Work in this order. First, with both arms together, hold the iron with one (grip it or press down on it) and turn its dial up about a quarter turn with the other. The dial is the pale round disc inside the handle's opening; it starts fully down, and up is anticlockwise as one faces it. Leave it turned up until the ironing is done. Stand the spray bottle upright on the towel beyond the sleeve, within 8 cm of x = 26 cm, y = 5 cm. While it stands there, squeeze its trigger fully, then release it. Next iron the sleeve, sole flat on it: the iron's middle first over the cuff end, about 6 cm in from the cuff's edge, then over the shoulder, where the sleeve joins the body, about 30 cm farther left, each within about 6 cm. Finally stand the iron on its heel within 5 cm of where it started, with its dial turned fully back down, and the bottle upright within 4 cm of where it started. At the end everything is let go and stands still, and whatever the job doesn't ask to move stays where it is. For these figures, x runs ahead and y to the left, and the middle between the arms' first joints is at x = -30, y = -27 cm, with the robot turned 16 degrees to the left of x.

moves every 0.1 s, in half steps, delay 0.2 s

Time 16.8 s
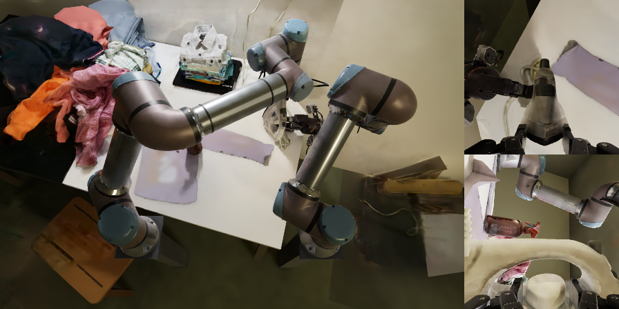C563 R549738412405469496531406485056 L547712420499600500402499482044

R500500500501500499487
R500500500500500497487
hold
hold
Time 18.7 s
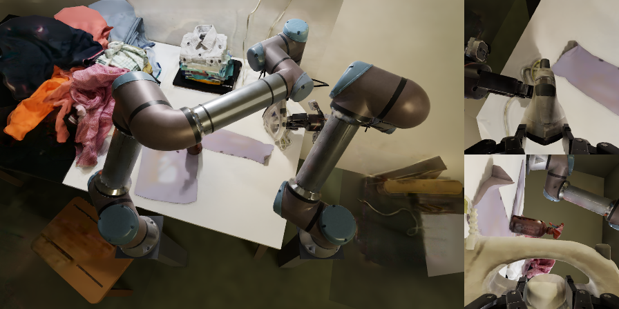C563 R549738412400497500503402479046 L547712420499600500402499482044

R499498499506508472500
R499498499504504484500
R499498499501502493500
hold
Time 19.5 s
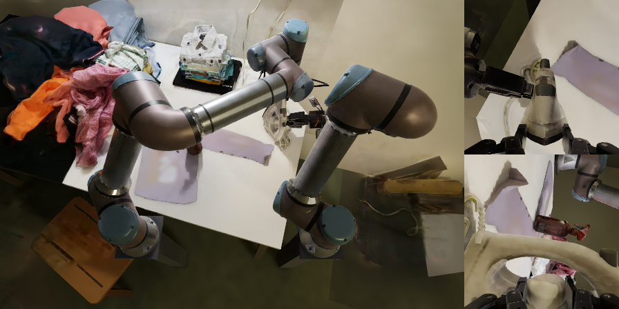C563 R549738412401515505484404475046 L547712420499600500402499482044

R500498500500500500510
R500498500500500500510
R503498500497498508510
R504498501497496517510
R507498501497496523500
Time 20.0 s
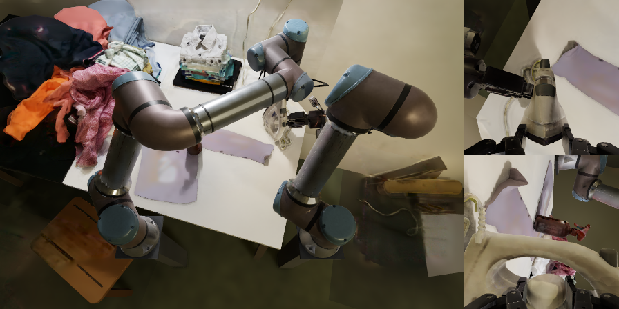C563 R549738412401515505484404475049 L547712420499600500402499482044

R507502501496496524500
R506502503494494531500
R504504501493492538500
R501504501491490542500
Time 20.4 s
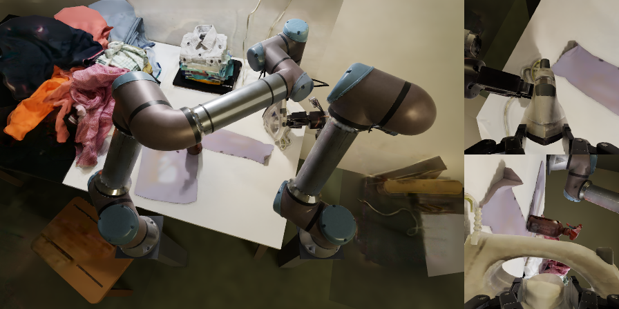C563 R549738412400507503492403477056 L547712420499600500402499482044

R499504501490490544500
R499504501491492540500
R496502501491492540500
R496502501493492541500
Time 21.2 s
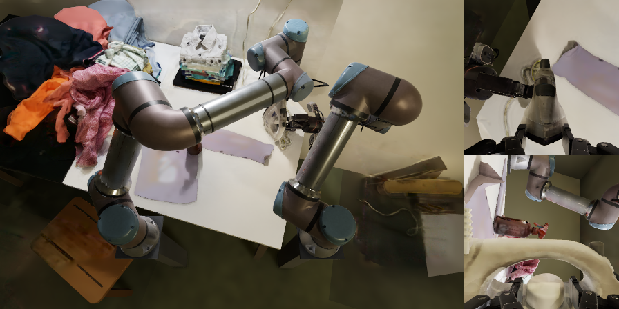C563 R549738412403475496525405484056 L547712420499600500402499482044

hold
hold
hold
hold
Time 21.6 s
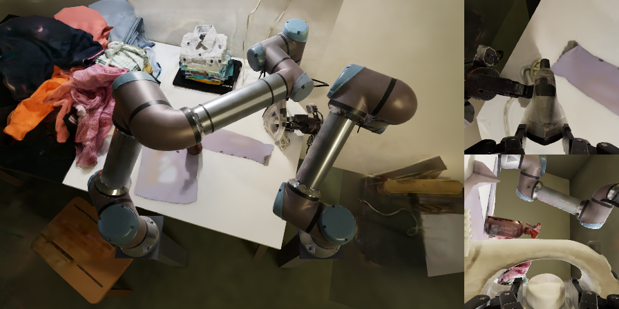C563 R549738412405469495531406485056 L547712420499600500402499482044

R501502501500500500487
R500500500500500500487
R500500500499500499487
hold
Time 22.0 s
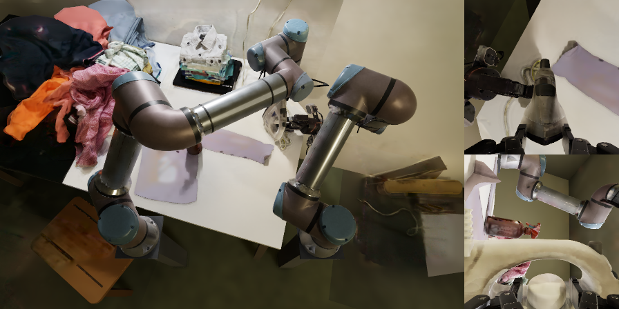C563 R549738412405469495531406485056 L547712420499600500402499482044

hold
hold
hold
hold
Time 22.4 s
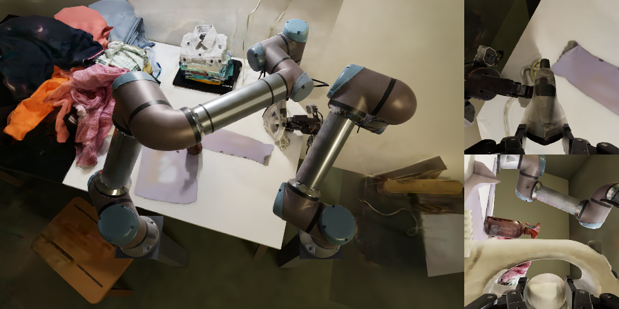C563 R549738412405469495531406486046 L547712420499600500402499482044

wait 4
R500500500504504487500
R500500500507508473500
R500498500509510460500
R500498500512512452500
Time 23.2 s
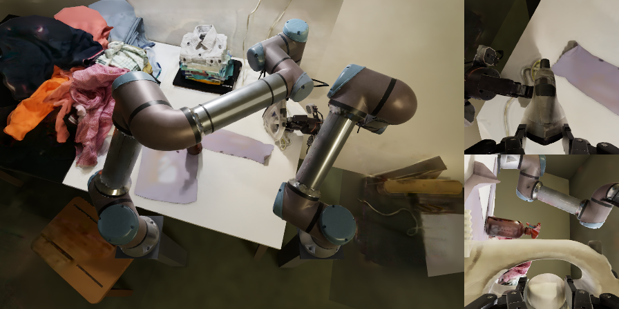C563 R549738412405471495530406485046 L547712420499600500402499482044

R500498500512512446500
R499498501512512446500
R499498501513512445500
R499498501513514445500
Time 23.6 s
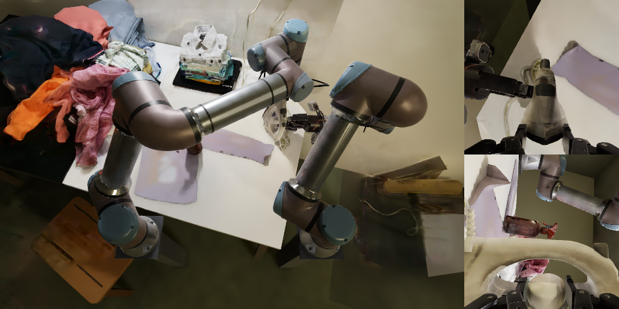C563 R549738412400491499509402480046 L547712420500600500402499482044

R499498501509510458500
R500498500506508472500
R500498500504504484500
R500498500503502492500
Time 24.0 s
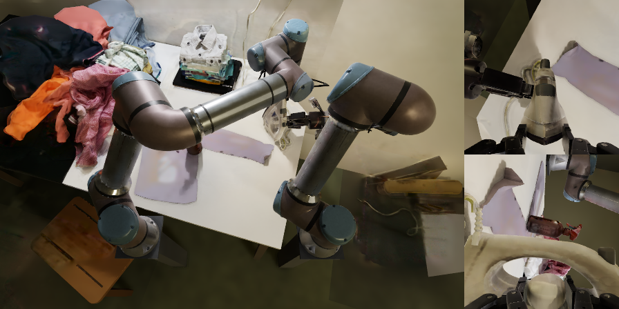C563 R549738412401510503489403476046 L547712420499600500402499482044

hold
hold
R501498501501502499514 L499500501500500500522
R504498501500500500514 L499500501500500500522
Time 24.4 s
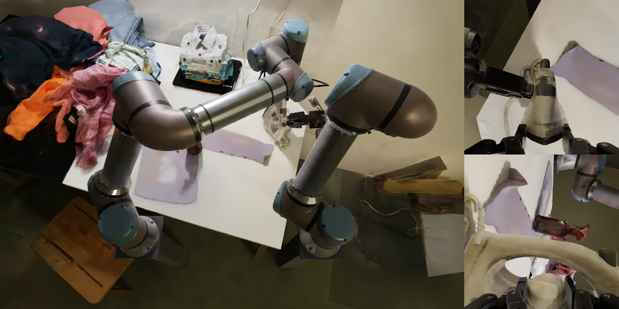C563 R549738412401515505484404475046 L547712420499600500402499482043

R514496503500500506514 L499488501500500500522
R524496504499498510514 L499476501500500500522
R531496506497498514506 L499466501500500500522
R535496507497496517500 L497460500500500500506
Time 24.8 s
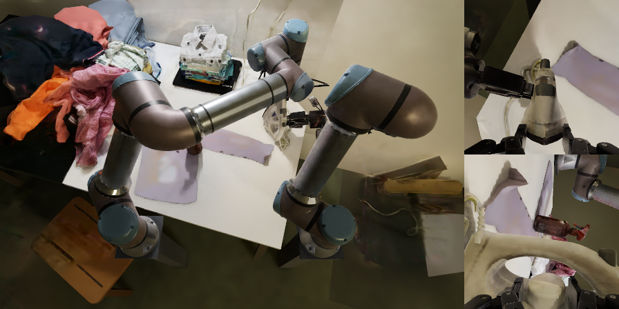C563 R550738412401514505485404475059 L547712420499600500402499482059

R535496507497496517500 L497458500
R532496507497496517500 L497460500
R530498504497498514500 L497462500
R527500504497498514500 L499464501
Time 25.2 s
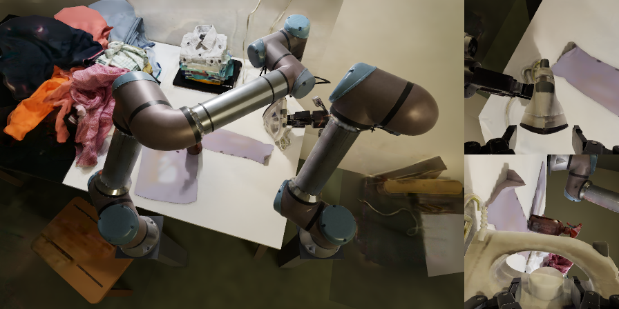C563 R553738412400508503491403476059 L547709420499600500402499482065

R524502504497498511500 L499466501
R521502504499498510500 L499468501
R518502504499498510500 L497470500
R516502504499498507500 L497474500
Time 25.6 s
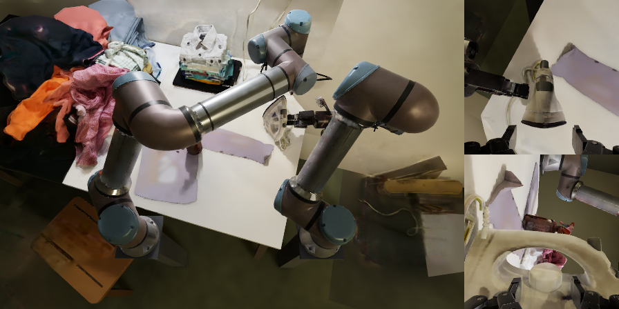C563 R556738413400503502497403478059 L547705420499600500402499482065

R516502504499498507500 L497476500
R514502503499498507500 L497478500
R514502503499500507500 L497478500
R511502503 L497480500
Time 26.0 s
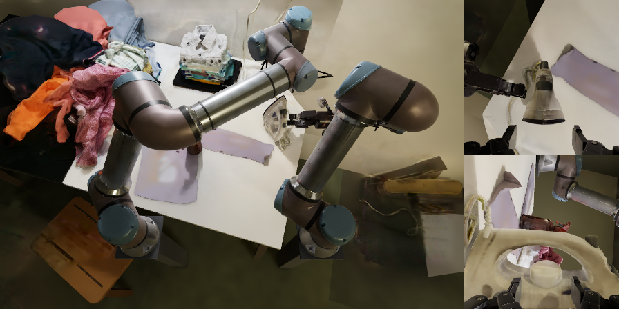C563 R558738414400499501501402478059 L547702420499600500402499482065

R511500503 L497482500
R508500503499500504500 L499482501
R508500503 L499484501
R508500503 L499484501
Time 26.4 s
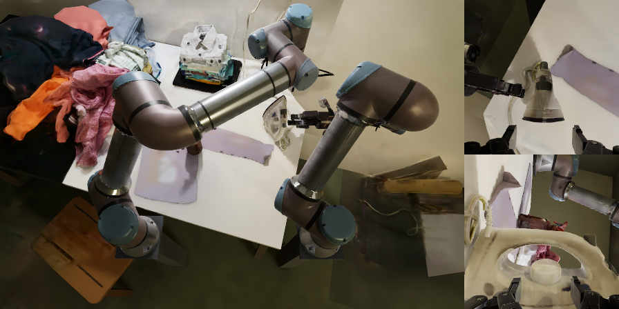C563 R560738414400497501503402479059 L547701420499600500402499482065

R507500501500498503500 L497486500
R507500501 L497488500
R507502501500498503500 L497488500
R507502501 L497488500
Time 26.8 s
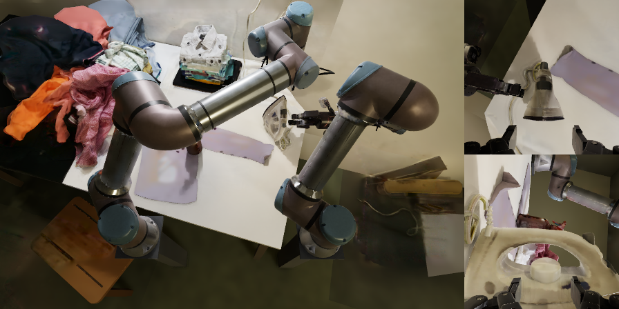C563 R560738414400495500504402479059 L547699420499600500402499482065

R507502501499500504500 L499488501
R508500503 L499488501
R508500503500500506500 L499488501
R507500501 L499490501
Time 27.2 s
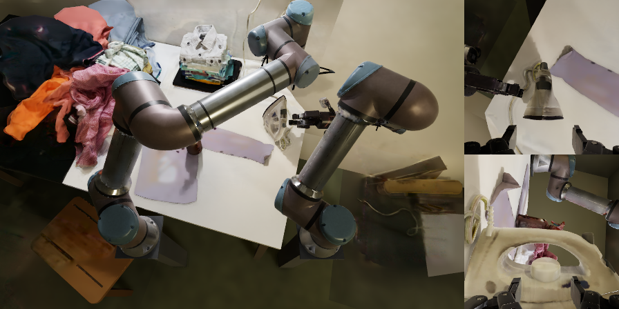C563 R561738414400494500506402480059 L547698420499600500402499482065

R506500500 L497492500
R504500501 L497494500
L497496500
hold
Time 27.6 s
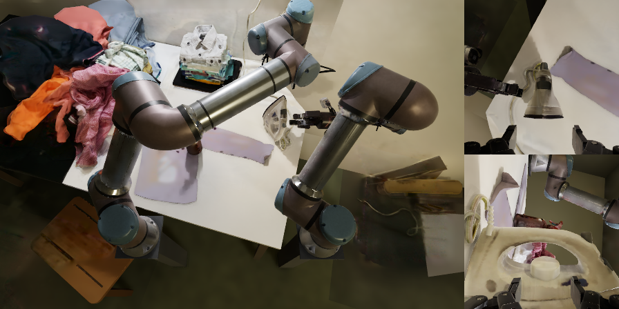C563 R562738414400492500508402480060 L547697420500600500402500482065

hold
hold
hold
L493496501500502500500
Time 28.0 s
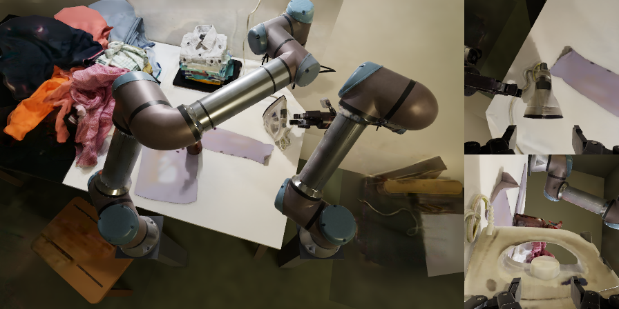C563 R562738415400492500508402479060 L547697420499600500402499482065

L476490501501508499500
L450482501501514499500
L415472499501524499500
L378464496501534499500
L344460490500544500500
L315460483500552500500
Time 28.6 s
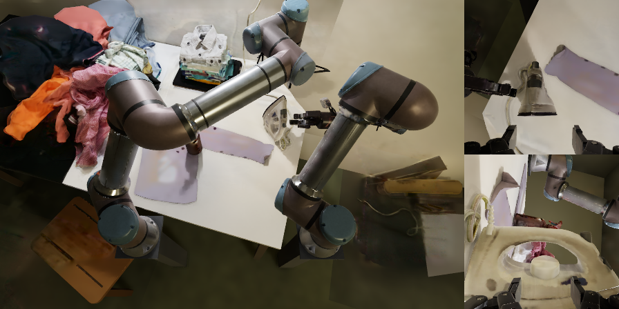C563 R562738415400492500508402479060 L542695420500600500401500487065

L289462472500558500500
L270470460500562500500
L257480447500566500500
L250492435501568499500
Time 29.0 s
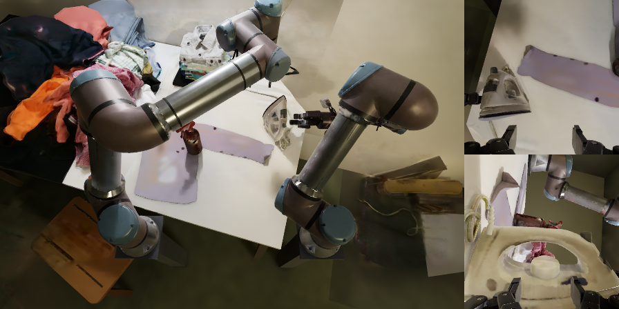C563 R562739415400492500508402480060 L518690418500600500401500511065

L250506423501570499500
L311508436501554499500
L317518431500552500500
L325526425500550500500
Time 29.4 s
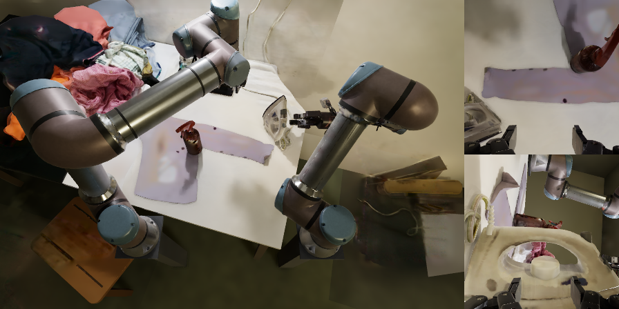C563 R562739415400492500508402480060 L492689412500600500406500535065

L322536420500550500500
L329540418500550500500
L346542421500546500500
L375540433500538500500
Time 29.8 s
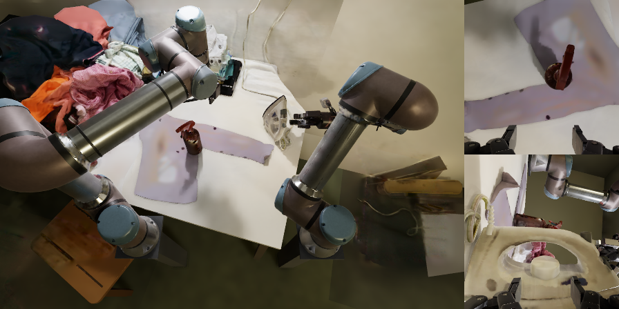C563 R562738415400492500508402479060 L468692402500600500417500556065

L407532448500528500500
L441522466500518500500
L466514480500510500500
L482506490
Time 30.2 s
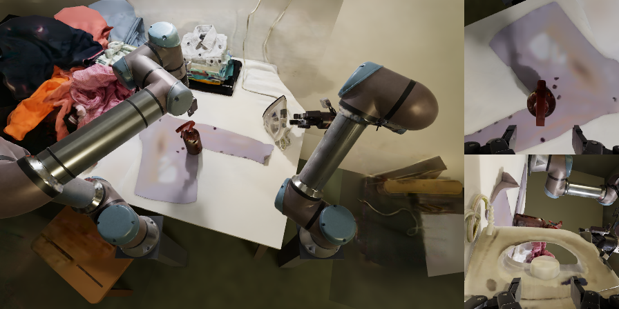C563 R562738415400492500508402479060 L454697394500600499427500568065

L490504496
L496502499
hold
hold
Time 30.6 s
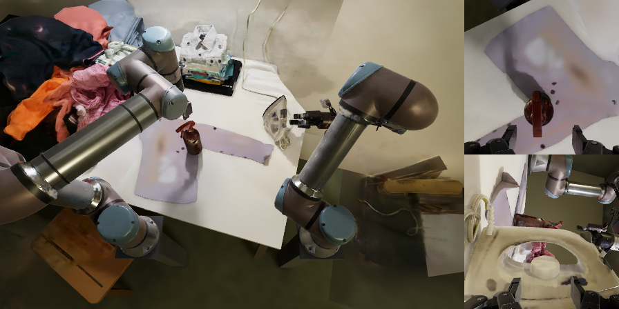C563 R562738415400492500508402479060 L452697393500600499428500570065

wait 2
L506528503
L517590506500498500500
L523652503500496500500
L523670500
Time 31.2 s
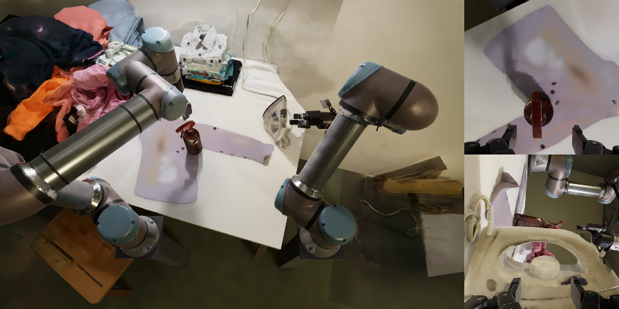C563 R562738415400492500508402479060 L452698393500600500428500570065

L517638497
L510594496
L506552497
L504528499
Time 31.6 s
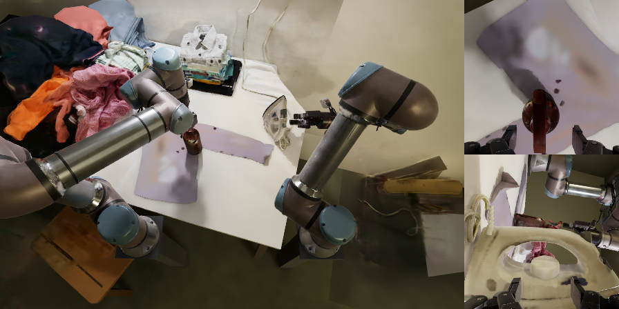C563 R562738415400492500508402479060 L454715393500600500427500569065

L501514499
L501508499
L501506499
hold
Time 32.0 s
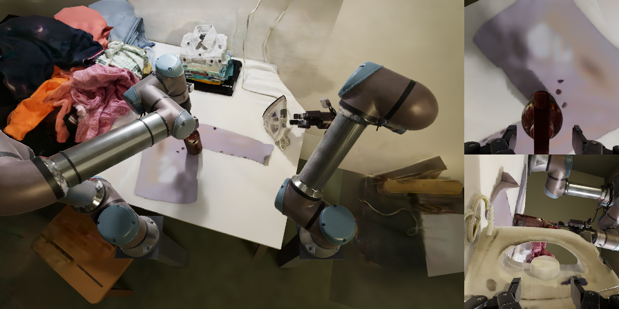C563 R562738415400492500508402479060 L454720393500600500427500568065

hold
hold
hold
hold
